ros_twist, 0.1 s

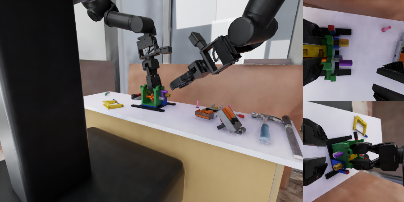R 262 -154 122, 16 80 -57, 98 -20 0, 24. L 310 -18 82, 0 -24 -97, -100 -7 2, 27. Camera -368 -459 231, 80 55 -25, 57 -82 0

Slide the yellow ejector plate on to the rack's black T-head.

right_twist: {linear: {x: 0.000, y: 0.000, z: 0.000}, angular: {x: 0.00, y: 0.00, z: 0.00}}
right_gripper: {position: 0.025}
left_twist: {linear: {x: 0.000, y: 0.000, z: 0.000}, angular: {x: 0.00, y: 0.00, z: 0.00}}
left_gripper: {position: 0.041}
